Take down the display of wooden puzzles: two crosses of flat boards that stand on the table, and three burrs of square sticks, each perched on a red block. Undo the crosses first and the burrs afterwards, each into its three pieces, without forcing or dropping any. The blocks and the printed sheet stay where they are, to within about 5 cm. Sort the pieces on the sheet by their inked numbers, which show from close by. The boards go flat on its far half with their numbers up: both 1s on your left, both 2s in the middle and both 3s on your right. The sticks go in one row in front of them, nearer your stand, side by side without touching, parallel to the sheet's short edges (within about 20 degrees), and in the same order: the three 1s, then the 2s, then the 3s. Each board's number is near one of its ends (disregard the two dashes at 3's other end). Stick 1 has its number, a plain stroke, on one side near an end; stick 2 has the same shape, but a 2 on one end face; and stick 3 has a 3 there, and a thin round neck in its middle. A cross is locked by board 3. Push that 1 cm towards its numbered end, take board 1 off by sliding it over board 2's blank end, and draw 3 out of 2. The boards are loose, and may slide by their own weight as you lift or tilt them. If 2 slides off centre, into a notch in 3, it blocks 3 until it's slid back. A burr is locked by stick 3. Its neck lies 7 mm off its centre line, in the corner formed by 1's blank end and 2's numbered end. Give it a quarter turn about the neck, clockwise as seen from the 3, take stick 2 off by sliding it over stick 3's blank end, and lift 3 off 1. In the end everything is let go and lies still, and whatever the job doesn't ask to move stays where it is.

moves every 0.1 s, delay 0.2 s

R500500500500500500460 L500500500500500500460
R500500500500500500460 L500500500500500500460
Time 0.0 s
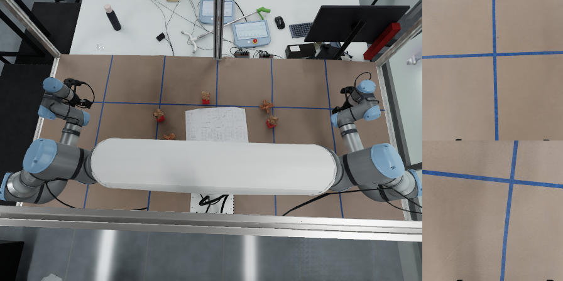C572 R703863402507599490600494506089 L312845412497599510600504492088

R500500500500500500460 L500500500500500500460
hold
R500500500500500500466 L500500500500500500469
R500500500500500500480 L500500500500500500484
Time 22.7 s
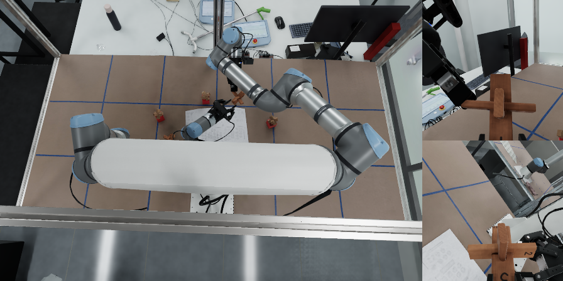C572 R536823425499556417441432455027 L535831411568534565565514425041

L504501504
L503501503
L503501503
L503500502
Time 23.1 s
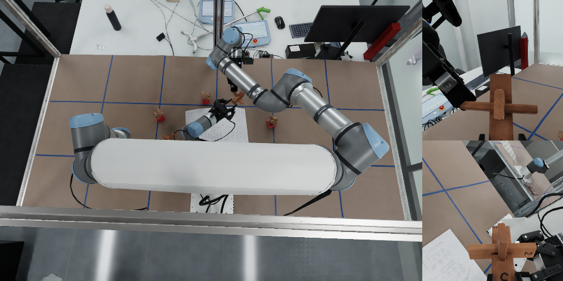C572 R536823425499556417441432455027 L536831412568534565565514425041

L503500502
L503500502
L503500502
L503501503
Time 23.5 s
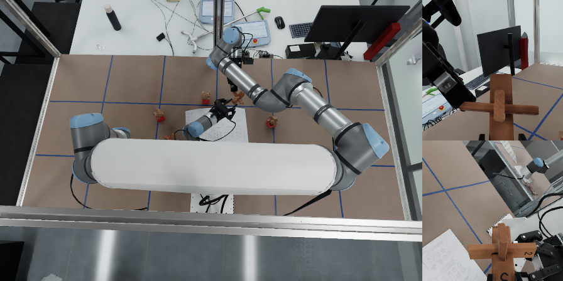C572 R536823425499556417441432455027 L537832413568534565565514425041

L503501502
L503500502
L502500502
L502500501
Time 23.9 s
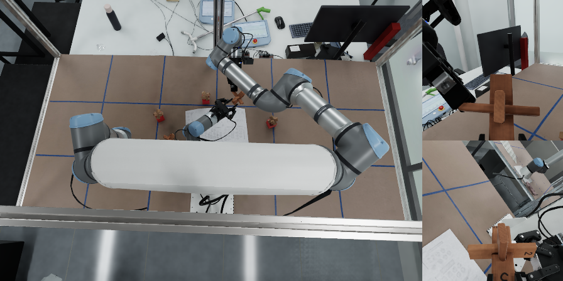C572 R536823425499556417441432455027 L537832413568534565565514425041

hold
L501499500501500499460
L500499500501500499460
L500499500501500499460
